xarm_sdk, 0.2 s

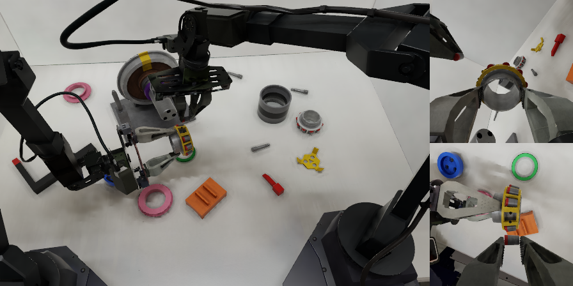R 286 -1 230, -5 20 -98, 25 -94 -21, 15. L 281 40 142, 26 -96 -4, -49 -10 -86, 50. Camera -119 -3 715, 56 -8 -83, -15 -99 -1
right.set_servo_cartesian([286.0, -0.7, 229.7, -168.0, -0.2, 14.9])
right.set_gripper_position(186)
left.set_servo_cartesian([281.3, 39.9, 141.6, -92.6, -30.2, -163.4])
left.set_gripper_position(624)

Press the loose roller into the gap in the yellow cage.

right.set_servo_cartesian([286.1, -0.7, 230.0, -168.0, -0.3, 14.8])
right.set_gripper_position(0)
left.set_servo_cartesian([277.2, 33.1, 141.0, -90.6, -29.7, -165.4])
left.set_gripper_position(85)
